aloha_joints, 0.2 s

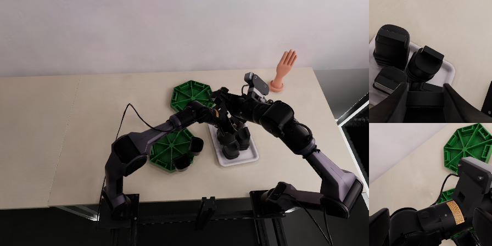R joints 48 72 -86 -9 62 70, 239 -85 422, 64 44 -63, -13 -74 -65, 89. L joints -56 111 -97 -17 42 7, 275 -144 224, 20 -64 -74, -81 -53 24, 39. Camera -178 41 1010, 50 0 -86, -1 -100 -1
[-0.982, 1.934, -1.697, -0.301, 0.740, 0.119, 0.39, 0.829, 1.249, -1.507, -0.161, 1.089, 1.222, 0.90]

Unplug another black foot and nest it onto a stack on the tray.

[-1.043, 1.956, -1.712, -0.183, 0.679, 0.103, 0.27, 0.847, 1.227, -1.530, -0.211, 1.067, 1.287, 0.90]
